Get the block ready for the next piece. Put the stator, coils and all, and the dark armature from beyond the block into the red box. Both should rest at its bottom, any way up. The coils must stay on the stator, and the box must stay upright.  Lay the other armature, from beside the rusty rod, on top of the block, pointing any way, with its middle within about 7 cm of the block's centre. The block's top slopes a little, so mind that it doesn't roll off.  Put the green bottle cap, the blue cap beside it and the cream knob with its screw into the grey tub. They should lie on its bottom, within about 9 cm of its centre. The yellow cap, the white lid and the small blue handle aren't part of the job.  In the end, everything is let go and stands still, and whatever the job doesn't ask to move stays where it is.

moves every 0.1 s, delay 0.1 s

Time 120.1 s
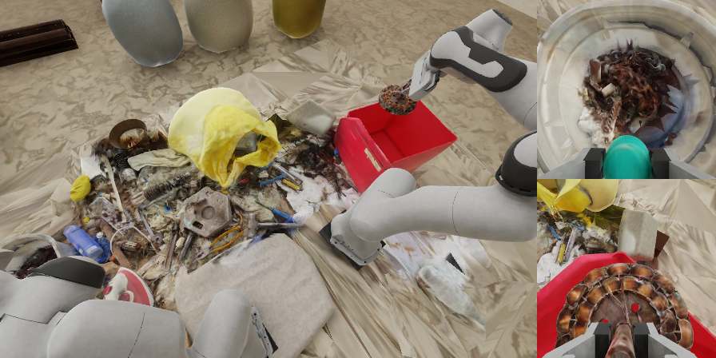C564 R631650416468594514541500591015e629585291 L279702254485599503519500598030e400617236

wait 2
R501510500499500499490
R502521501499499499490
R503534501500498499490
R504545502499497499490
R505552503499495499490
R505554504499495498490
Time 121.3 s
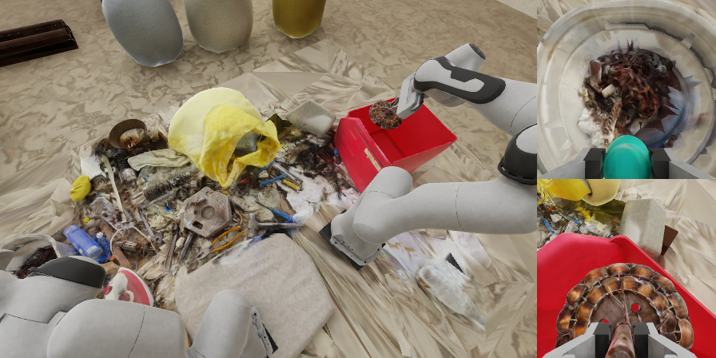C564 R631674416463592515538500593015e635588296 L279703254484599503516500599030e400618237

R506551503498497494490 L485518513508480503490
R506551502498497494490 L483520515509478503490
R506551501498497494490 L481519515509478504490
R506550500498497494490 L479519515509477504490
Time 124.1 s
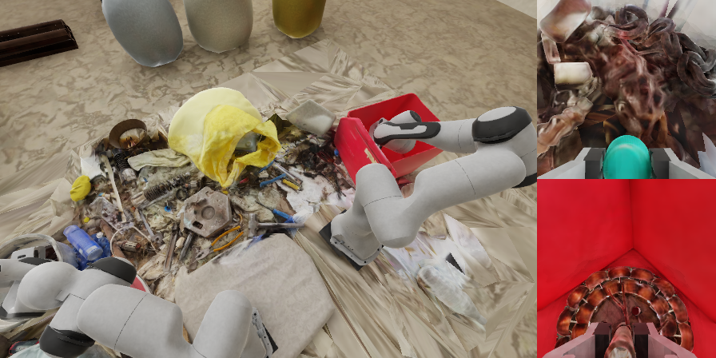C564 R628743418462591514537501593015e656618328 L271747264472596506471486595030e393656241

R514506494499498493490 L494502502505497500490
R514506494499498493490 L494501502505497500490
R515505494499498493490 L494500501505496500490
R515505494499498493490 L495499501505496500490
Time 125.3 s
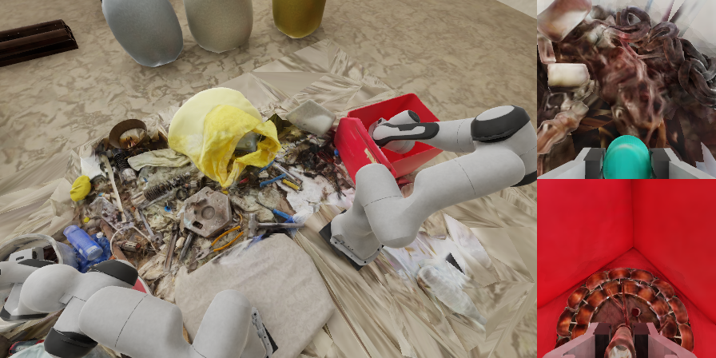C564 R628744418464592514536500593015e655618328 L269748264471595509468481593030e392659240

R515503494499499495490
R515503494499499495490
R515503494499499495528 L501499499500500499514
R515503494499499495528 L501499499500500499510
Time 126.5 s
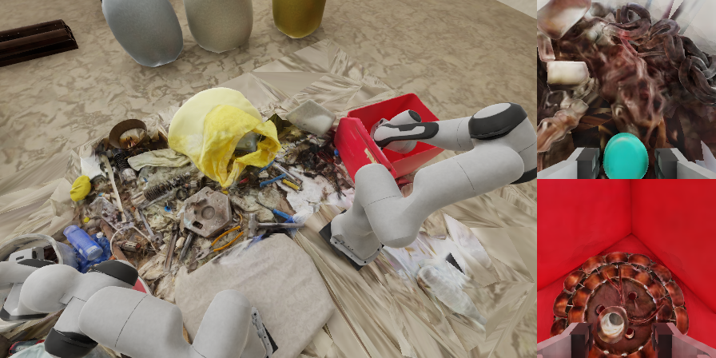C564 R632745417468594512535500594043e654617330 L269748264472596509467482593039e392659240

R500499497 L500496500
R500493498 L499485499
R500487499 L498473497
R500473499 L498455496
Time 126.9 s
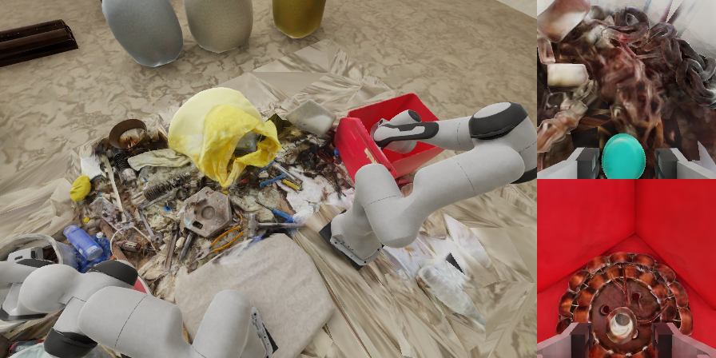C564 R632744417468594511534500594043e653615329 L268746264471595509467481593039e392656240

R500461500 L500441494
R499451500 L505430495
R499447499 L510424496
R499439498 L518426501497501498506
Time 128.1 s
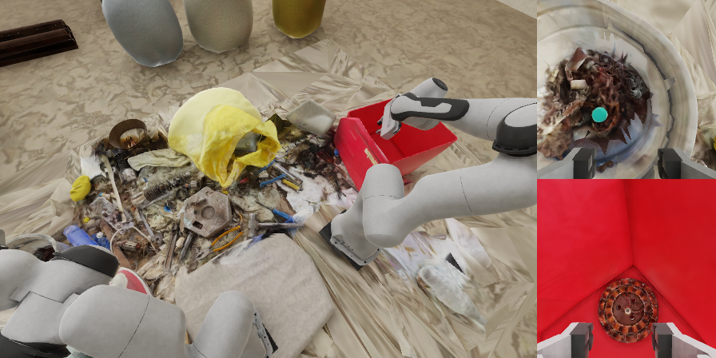C564 R631703416469594510535502594043e643595309 L276705273476596513468480593043e400623244

R503456503503501502500 L526500507495500497500
R504455502503500501500 L527499507495500497505
R504452503503500501500 L529499507495500497505
R504446504503500502500 L531499508495500497500
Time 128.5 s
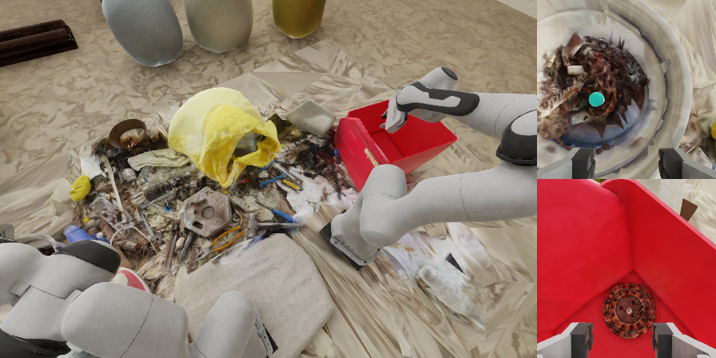C564 R631692415469594510535502594043e640592303 L281705277479597512468481593045e402619246

R506453505503501502500 L527499505495500497500
R508450507503501501500 L528499506495500497500
R509447508503501501500 L529500507495500497500
R508440509504501501500 L532500509495501497500
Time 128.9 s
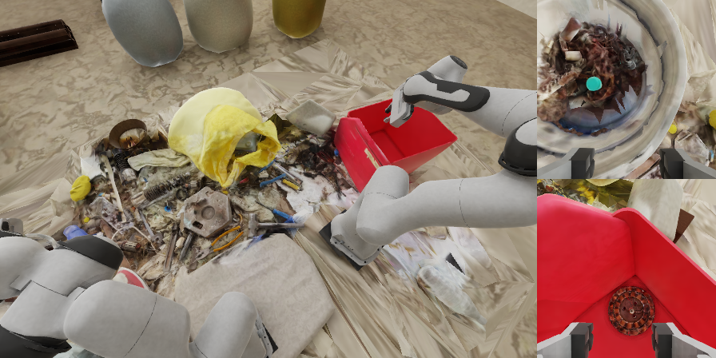C564 R630681414468594509534503594043e637590299 L287705282482598512467482593045e405616248

R508450509504502502500 L526500505495501498500
R509457509504502502500 L531501509495501498500
R509464508504503502500 L536501513494500497500
R508471507503503502500 L542502518494500496500
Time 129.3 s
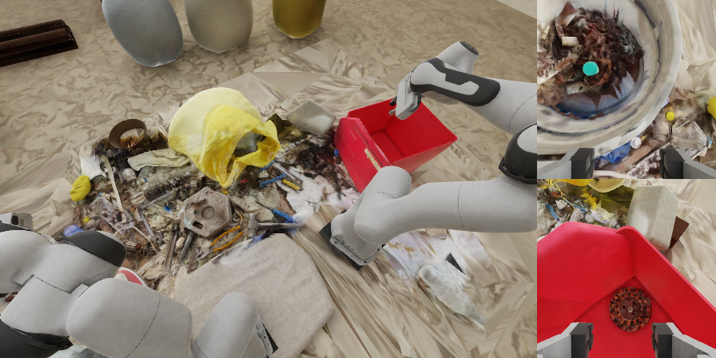C564 R630672415469595509533502594043e635589296 L294705287485598512467484593045e408613250

R507474507504503503500 L546503522495501496500
R507478508504503503500 L547503522495501496505
R507479508504503503500 L547504520495501496505
R508480508504503503500 L546504519495501495505
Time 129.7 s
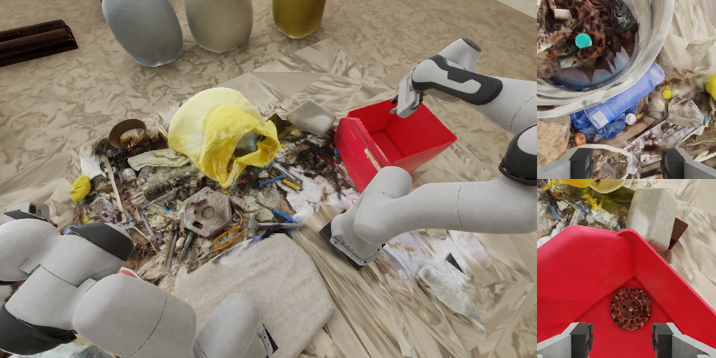C564 R630670415469595509533502594043e635588295 L305707297491599511467487593048e412610253

R508480508504503503500 L545505519495501494500
R507482506503502502500 L545506519495502494505
R505488504 L544506520495502495500
R501494502 L544507521495502495500
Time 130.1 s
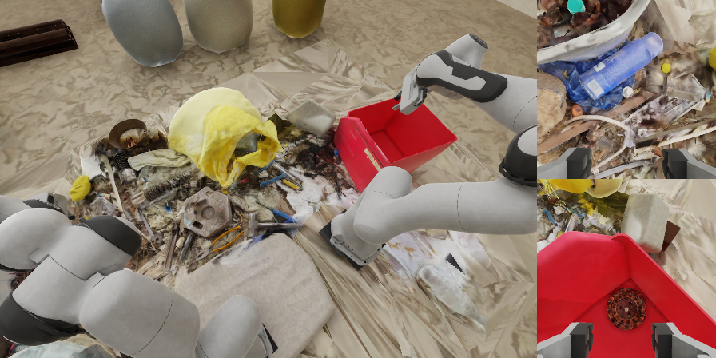C564 R632666417468594512536500593043e635588295 L317708305498600509467491594050e416607256

L544508521496501495500
R498501499 L543508521496501496500
R498501499 L543509521496501496500
R498501499 L543509521496502496505
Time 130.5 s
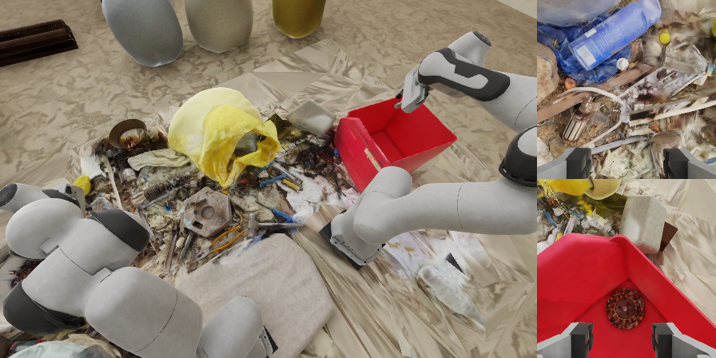C564 R632665417468594512536500593043e634588295 L328711315504600508467494594050e419607259

R498501499 L543508521496502496505
L542508521496502496505
L542508521496501496500
L541508521496501496500
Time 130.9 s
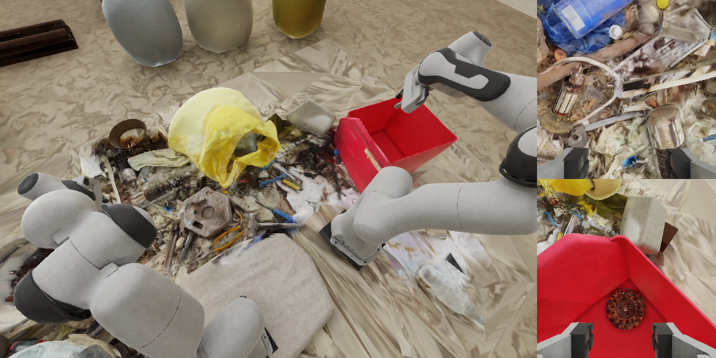C564 R632665417468594512535500594043e635588295 L340714324510599507468497595054e422607262

R499502500 L541509521497501496500
R499502500 L540509521497501496505
L540510521497501496505
L539511522497501496500
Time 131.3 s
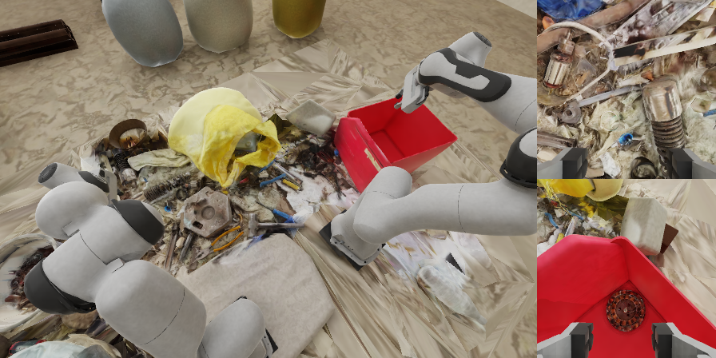C564 R632665417467594512535500594043e635589294 L351716332516599505469500595056e425607265

L539512523497501496500
L539514524498501496500
L538516525498501495500
L537517526498500495505
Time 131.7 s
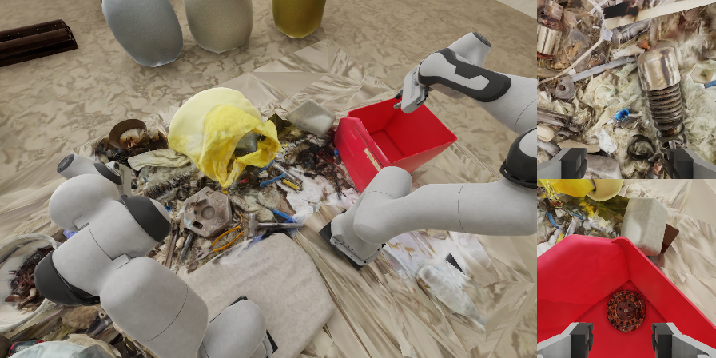C564 R632665417467594512535500594043e635589294 L363717340522598504471503596056e427607268

L536518527498500495505
L534518529498500495505
L533518531498501494500
L532519532498501494500
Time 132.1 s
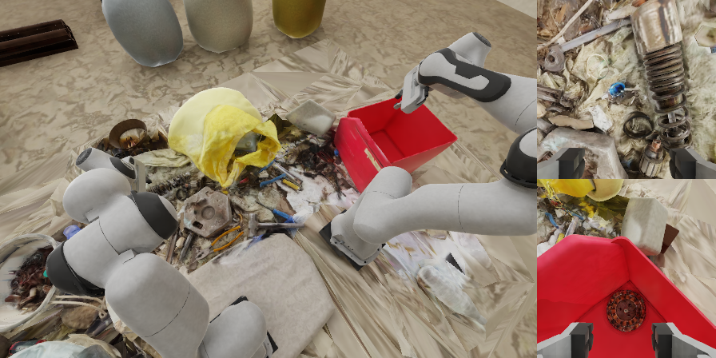C564 R632665417467594512535500594043e635589294 L375721348528596502472506596060e429609271

L531521532498501495500
L530524532499500496500
L529525531499500497500
L520521523
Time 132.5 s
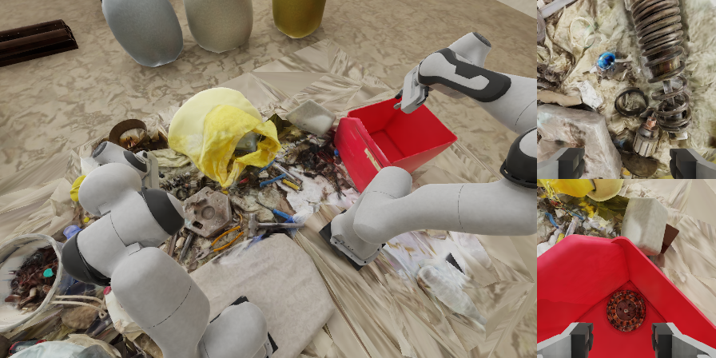C564 R632665417467594512535500594043e635589294 L385725357534594501473508596060e430613275

L516520521499500498500
L514519518499500498500
L513518517
L511517516499499498500
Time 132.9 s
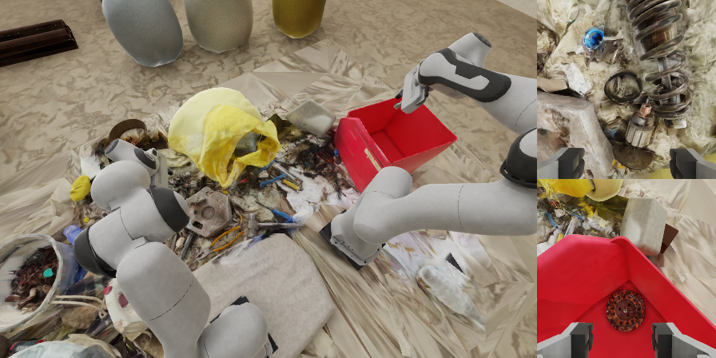C564 R632665417467594512535500594043e635589294 L391729362536593501474509596060e431617278

L510516514
L508514513
L507513511499500499500
L507512510
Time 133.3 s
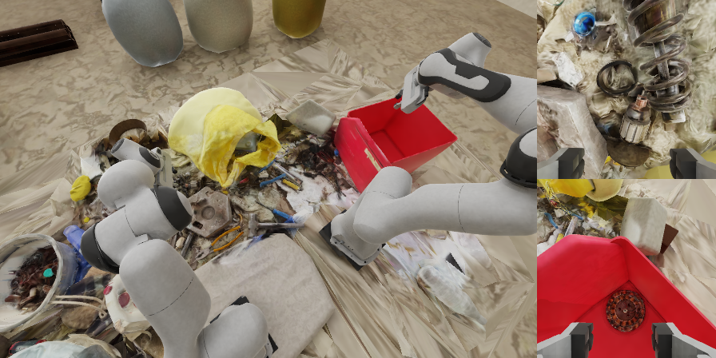C564 R632665417467594512535500594043e635589294 L394731365538592500474510596060e431620279

L507512510
L506513510
L506512509499500500500
L504511507
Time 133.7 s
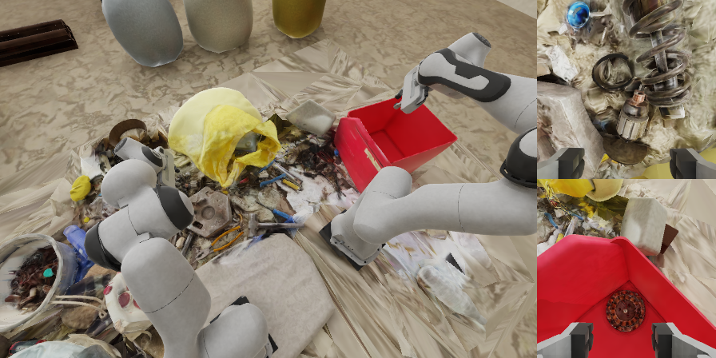C564 R632665417467594512535500594043e635589295 L396732366539592500475511596060e431622280

L502509505
L501508504
L501507504
L501507503
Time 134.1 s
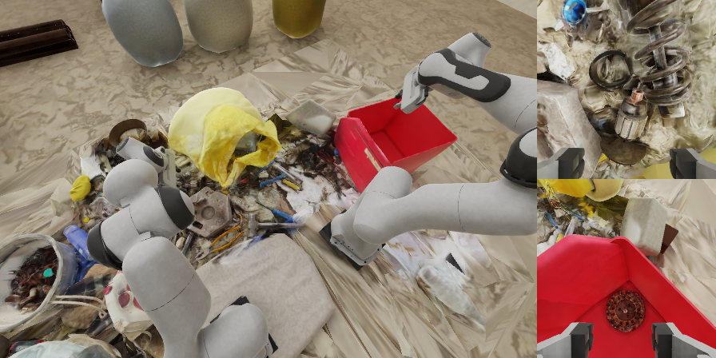C564 R632665417467594512535500594043e635589295 L396733367539592500475511596060e431623281

L501505503
L500503501
hold
L498499499
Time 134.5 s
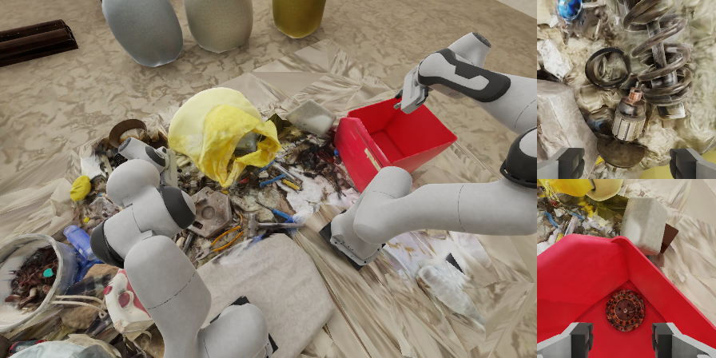C564 R632665417467594512535500594043e635589295 L397735368539592499474511596060e431625281

L498499499
L498499499
hold
hold
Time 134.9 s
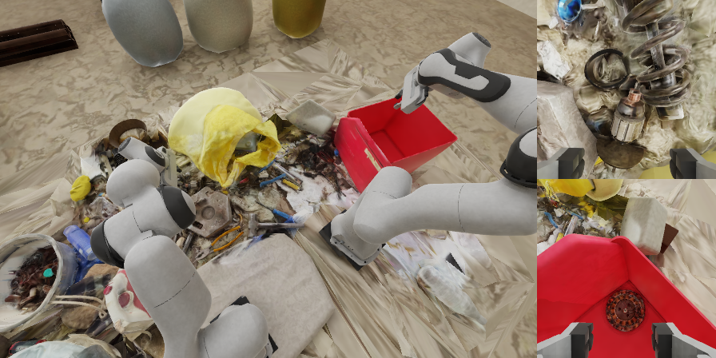C564 R632665417467594512535500594043e635589295 L396735368539592500474511596060e431625282

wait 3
L505509500
L508519500
L513531501
L515540502
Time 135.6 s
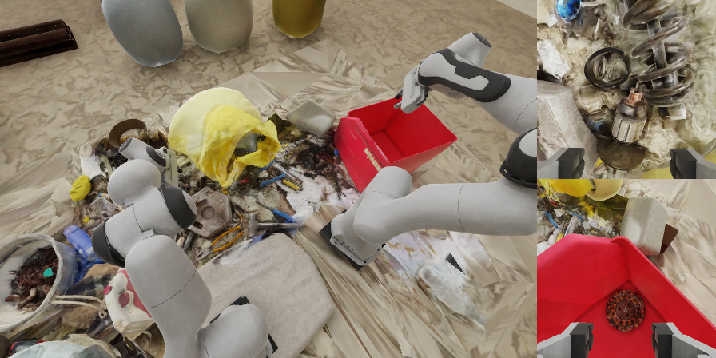C564 R632665417467594512535500594043e635589295 L398738368539592498475513596060e432626282

L511533503
L509528504
L507521505
L506518506503498500500
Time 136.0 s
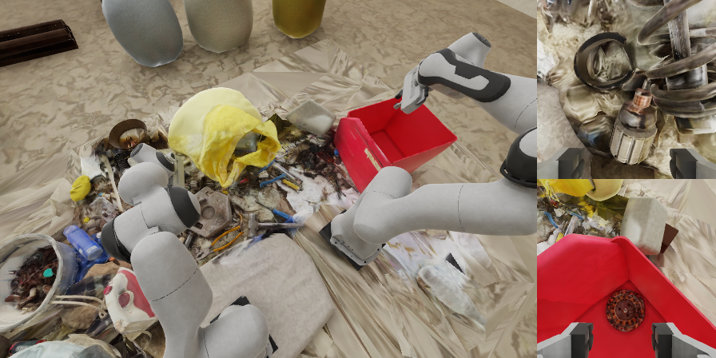C564 R632665417467594512535500594043e635589295 L402747367539592497476514596060e432630284

L506518506503498500500
L507519506503498499500
L507519506
L506516506
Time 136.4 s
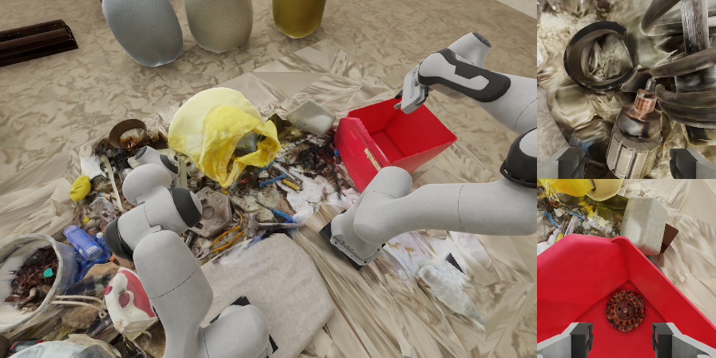C564 R632665417467594512535500594043e635589295 L404752367539592497475514596060e432633285

L505514507
L504512507
L504511507
L504510507
